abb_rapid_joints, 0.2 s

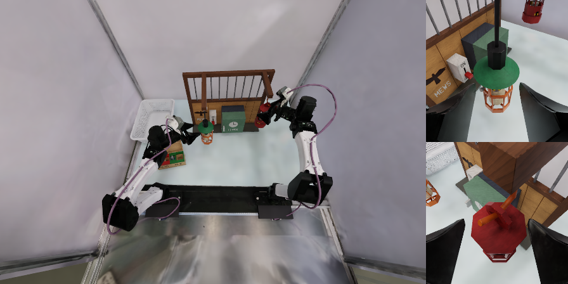R joints -10 74 69 -14 -56 -16, 373 -235 336, 67 72 -18, 73 -68 -1, 84. L joints -16 55 38 16 40 1, 281 118 297, 57 -82 0, -82 -57 0, 60. Camera -180 7 961, 50 2 -86, 1 -100 -2
T_ROB_R: MoveAbsJ [-10.4,74.4,69.4,-14.0,-56.2,-15.7], vmax, fine, tool0;
T_ROB_R: g_MoveTo 83.8;
T_ROB_L: MoveAbsJ [-15.9,54.7,37.8,16.1,39.6,1.0], vmax, fine, tool0;
T_ROB_L: g_MoveTo 60.0;

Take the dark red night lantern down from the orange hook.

T_ROB_R: MoveAbsJ [-10.3,74.4,69.3,-13.2,-55.6,-15.4], vmax, fine, tool0;
T_ROB_R: g_MoveTo 84.5;
T_ROB_L: g_MoveTo 60.4;
